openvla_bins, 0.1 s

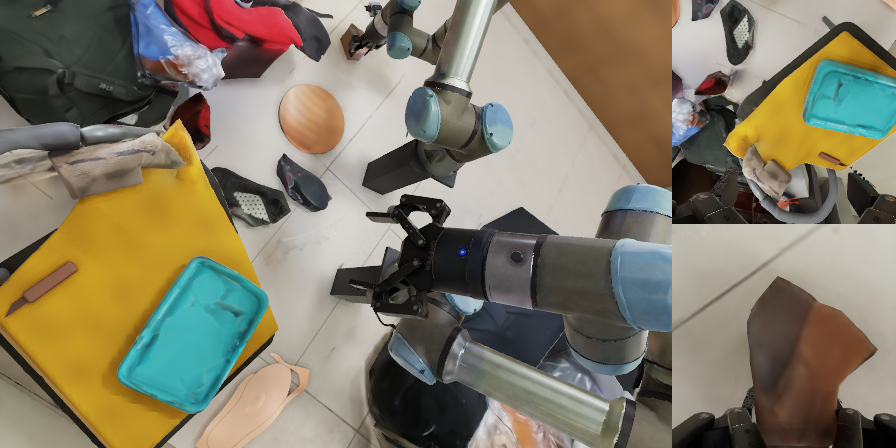R 80 -615 1468, -43 13 89, 86 -24 45, 55. L 33 34 539, -80 -6 60, -26 93 -25, 88. Camera 1247, 43 -13 -89

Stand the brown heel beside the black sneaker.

127 128 128 128 128 128 43 128 128 128 128 128 128 255
